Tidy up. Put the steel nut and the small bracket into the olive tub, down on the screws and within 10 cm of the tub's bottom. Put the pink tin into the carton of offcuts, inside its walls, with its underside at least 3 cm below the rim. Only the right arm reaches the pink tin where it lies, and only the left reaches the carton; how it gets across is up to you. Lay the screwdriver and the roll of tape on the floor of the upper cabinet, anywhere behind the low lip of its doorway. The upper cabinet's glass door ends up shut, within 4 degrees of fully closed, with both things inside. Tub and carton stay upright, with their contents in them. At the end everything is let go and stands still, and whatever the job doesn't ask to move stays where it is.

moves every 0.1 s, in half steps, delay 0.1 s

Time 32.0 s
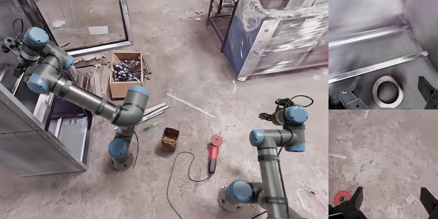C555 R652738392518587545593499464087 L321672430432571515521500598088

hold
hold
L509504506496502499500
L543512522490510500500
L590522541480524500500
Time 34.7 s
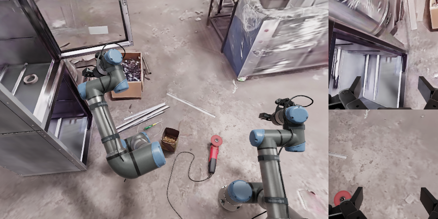C555 R652738392518587545593499464087 L399718453447580528584554506088

L590684592478548482500
L613702567478550480500
L645732541473558477500
L631714531475552478500
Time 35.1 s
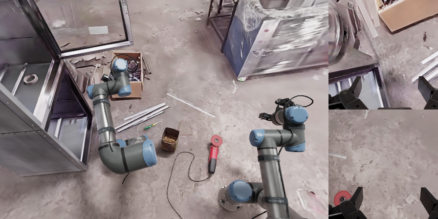C555 R652738392518587545593499464087 L424765469474592528585536462088

L637704493476552480500
L651712458475554478500
L636692457476550480500
L619662432478544482500
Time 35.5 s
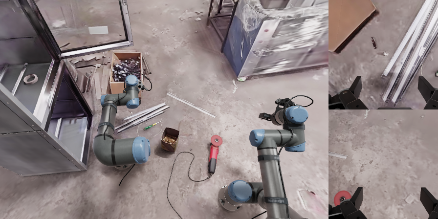C555 R652738392518587545593499464087 L447798464492598520573520435088

L612652408480542482500
L637688369473552479500
L598632387480540482500
L556580424488526490500
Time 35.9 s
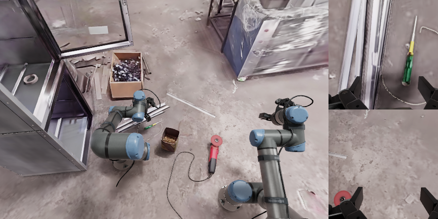C555 R652738392518587545593499464087 L467824446506600508555503416088

L524534465495510495500
L506508491
hold
hold
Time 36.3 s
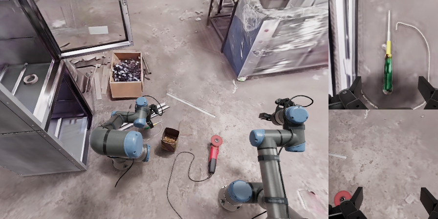C555 R652738392518587545593499464087 L469829442509600505551500414088

hold
hold
L502512502500500500460
L502524502500502500460
L502534502500502500460
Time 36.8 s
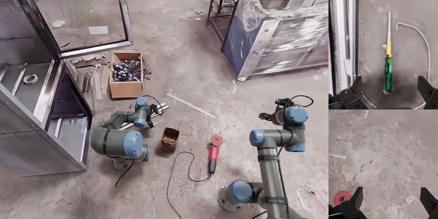C555 R652738392518587545593499464087 L470830442509599505551500414070

L502534500500502500467
L502534500500500500482
L502534500500500500490
L502530500
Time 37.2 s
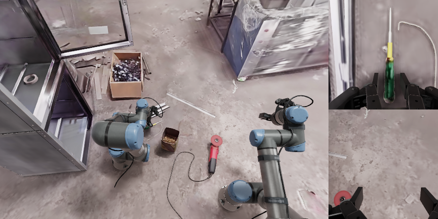C555 R652738392518587545593499464087 L470836443509599506550500414037

L502522498
L502516498
L502514498
L502510498498502500464
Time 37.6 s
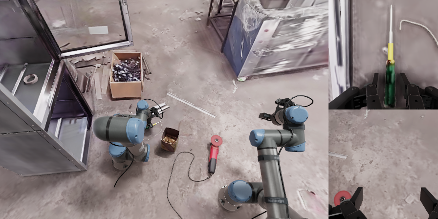C555 R652738392518587545593499464087 L470839443509599506550500414036

L502506498498502500464
L500502498500500500466
L500502500500500500482
L500500498500500500483
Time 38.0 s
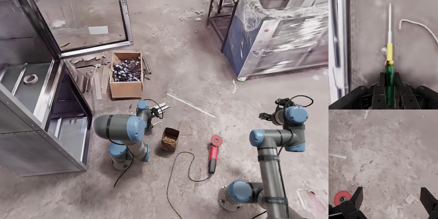C555 R652738392518587545593499464087 L470840443509599505550500413018

L499502496500500500483
L500488498
L500476498
L500466500
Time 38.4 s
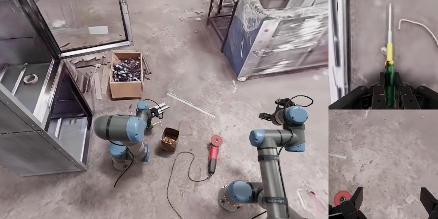C555 R652738392518587545593499464087 L470838442509599505550500413018

L500466502
L500466502
L500470500
L500482500
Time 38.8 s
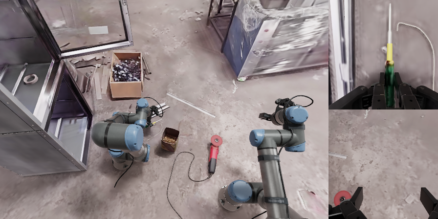C555 R652738392518587545593499464087 L470832442509599505550500413018

L500494500
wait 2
L496492511
L487468537504502501490
L472430575511504504490
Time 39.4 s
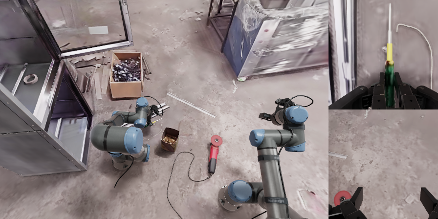C555 R652738392518587545593499464087 L470830444509599506550501413018

L454388609520508506490
L432346630525510511490
L410306634527512515490
L390268626528510519490
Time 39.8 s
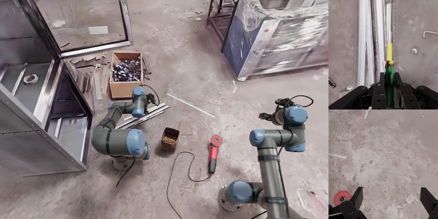C555 R652738392518587545593499464087 L459805466503598519544516412018

L376238602529510523490
L416326558520506517490
L412314532518506519490
L402288507517506523490
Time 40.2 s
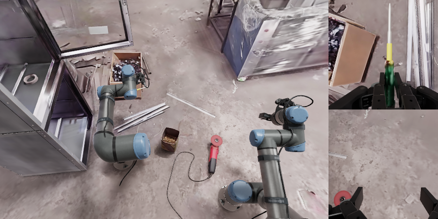C555 R652738392518587545593499464087 L442770479494595532537532413018

L411304505516506521490
L418312478515506524490
L421300450514504528490
L428316455513502524490
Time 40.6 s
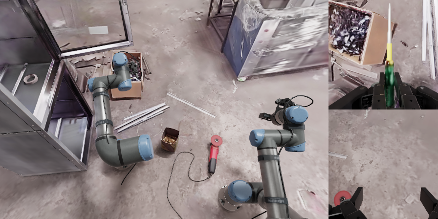C555 R652738392518587545593499464087 L425729477480588543527547416018

L445340438511502522490
L452342422509502523490
L445296389511502533490
L465340395505500527490
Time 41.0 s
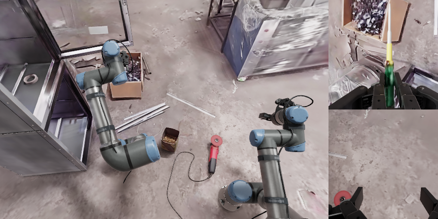C555 R652738392518587545593499464087 L415697463468581549518556419018

L481386414504500522490
L491432445502500512490
L497472474
L500492492
